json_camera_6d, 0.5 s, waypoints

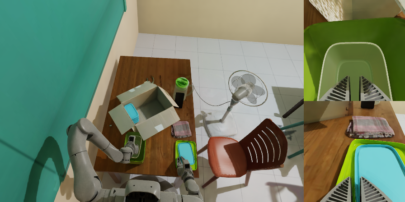R 215 437 1400, -8 -29 95, 100 -8 6, 15. L -136 345 1437, 7 7 100, 99 13 -8, 17. Camera 1420, 1 -57 -82
{"right": {"position": [0.215, 0.437, 1.400], "rotation": [-0.053, -0.953, -0.298, 0.995, -0.076, 0.064], "gripper": 0.015}, "left": {"position": [-0.136, 0.345, 1.437], "rotation": [0.135, -0.989, 0.058, 0.988, 0.130, -0.077], "gripper": 0.017}}

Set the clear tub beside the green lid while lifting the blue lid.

{"right": {"position": [0.215, 0.439, 1.401], "rotation": [-0.054, -0.954, -0.295, 0.995, -0.076, 0.064], "gripper": 0.000}, "left": {"position": [-0.136, 0.346, 1.438], "rotation": [0.134, -0.989, 0.059, 0.989, 0.130, -0.075], "gripper": 0.072}}
